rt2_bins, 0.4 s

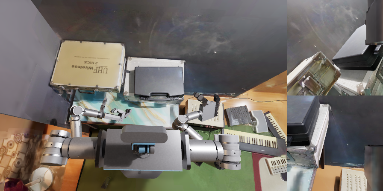R 388 -442 334, 71 33 -62, 26 70 66, 145, tips -102 -5 162, -199 -160 132, -178 -186 133, -51 -80 43, -35 -101 41. L 342 223 322, 99 -17 3, -17 -99 -3, 163, tips -105 6 160, -200 183 118, -177 207 118, -47 84 40, -29 104 40. Camera -13 3 1482, 34 0 -94, 2 -100 1

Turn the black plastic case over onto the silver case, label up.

0 138 129 124 148 137 129 33 128 128 128 129 129 129 129 129 129 128 128 128 128 128 128 126 109 123 136 116 122 9 128 128 128 128 128 128 128 128 128 128 128 128 128 128 128
